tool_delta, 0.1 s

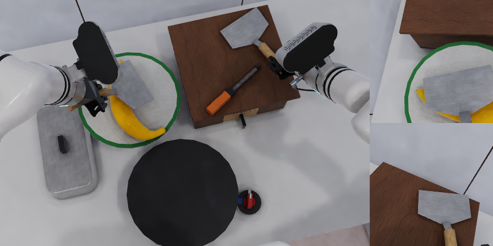R 198 831 438, -25 72 65, 77 -26 58, 41. L -166 824 347, 16 93 33, 43 24 -87, 18. Camera 1024, 0 94 33, 100 0 0

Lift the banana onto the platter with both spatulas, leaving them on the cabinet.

R496504483500500500501 L532510516504504491482
